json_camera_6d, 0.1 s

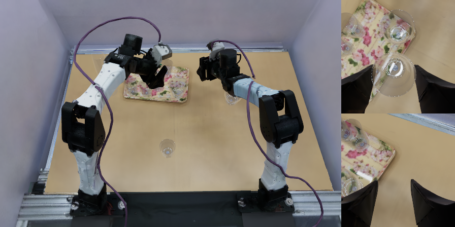R 145 -195 1085, -44 -48 76, 89 -35 29, 52. L -47 -144 986, 67 0 75, 47 77 -42, 62. Camera 972, -1 -49 -87
{"right": {"position": [0.145, -0.195, 1.085], "rotation": [-0.129, -0.804, -0.580, 0.889, -0.353, 0.292], "gripper": 0.052}, "left": {"position": [-0.047, -0.144, 0.986], "rotation": [0.577, -0.635, -0.514, 0.473, 0.772, -0.424], "gripper": 0.062}}

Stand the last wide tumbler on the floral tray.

{"right": {"position": [0.180, -0.196, 1.058], "rotation": [-0.069, -0.802, -0.593, 0.923, -0.277, 0.267], "gripper": 0.035}, "left": {"position": [-0.047, -0.152, 0.983], "rotation": [0.582, -0.617, -0.530, 0.417, 0.786, -0.457], "gripper": 0.055}}
